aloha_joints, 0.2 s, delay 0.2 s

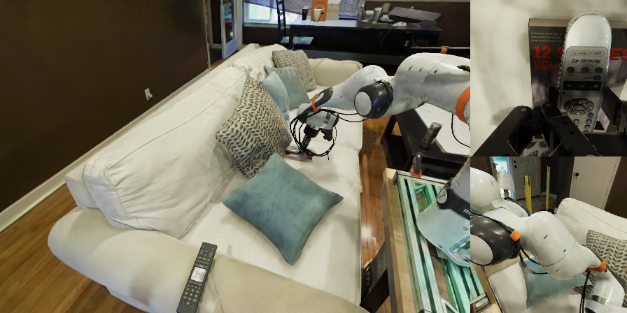R joints -52 92 -6 -47 31 144 -78, 441 -599 56, 25 1 -97, -2 100 0, 46. Camera 351 552 844, 31 -73 -60, -92 -38 -1
[-0.916, 1.608, -0.104, -0.823, 0.547, 2.521, -1.365, 0.54]

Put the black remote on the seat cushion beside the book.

[-0.917, 1.616, -0.108, -0.813, 0.544, 2.513, -1.362, 0.88]
